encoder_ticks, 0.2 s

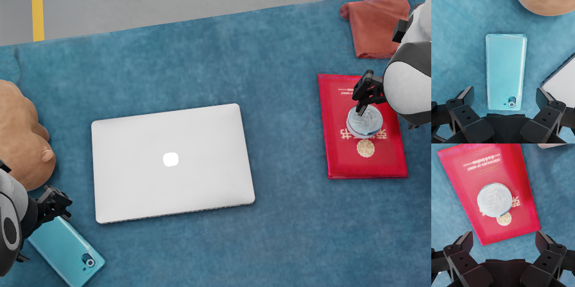R joints -89 19 75 -140 -23 134 -15, 441 -340 125, -12 6 -99, -44 -90 0, 85. L joints -13 -6 22 -162 -4 150 -71, 334 285 81, -11 -9 -99, 61 -79 0, 85. Camera 148 17 905, 35 -6 -94, -16 -99 0
1037,2261,2903,459,1788,3578,1882,85,1895,1983,2295,200,2005,3758,1237,85

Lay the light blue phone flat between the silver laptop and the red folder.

1037,2262,2903,460,1788,3578,1882,85,1887,2009,2294,197,1977,3784,1257,85
